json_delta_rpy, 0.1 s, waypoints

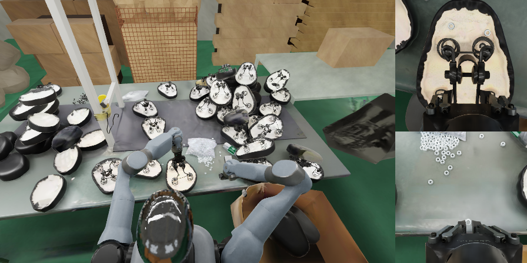R 514 -283 102, 31 3 -95, 8 -100 0, 11. L 575 16 126, -22 -7 -97, 34 -94 -1, 50. Camera -128 -61 1224, 70 -4 -71, -3 -100 2

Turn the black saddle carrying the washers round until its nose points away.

{"right": {"position": {"x": 0.3, "y": 0.2, "z": 0.5}, "rotation": {"roll": -0.1, "pitch": -0.4, "yaw": -0.6}, "grip": 0.00}, "left": {"position": {"x": 3.8, "y": -1.3, "z": -0.1}, "rotation": {"roll": -0.2, "pitch": -0.7, "yaw": 0.0}, "grip": 0.09}}
